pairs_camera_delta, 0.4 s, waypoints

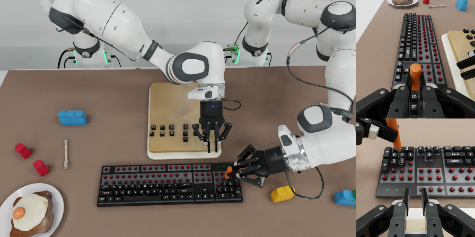R 115 101 907, 4 99 11, -100 4 -3, 22. L 162 163 824, -85 32 41, -4 -82 57, 14. Camera 876, 2 -59 -81

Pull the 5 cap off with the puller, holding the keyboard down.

R: position x=+40 y=+40 z=-1 rotation rx=+0.1 ry=-0.4 rz=+1.1 grip=+1 | L: position x=-1 y=+8 z=+5 rotation rx=-0.4 ry=-0.4 rz=+0.2 grip=-14
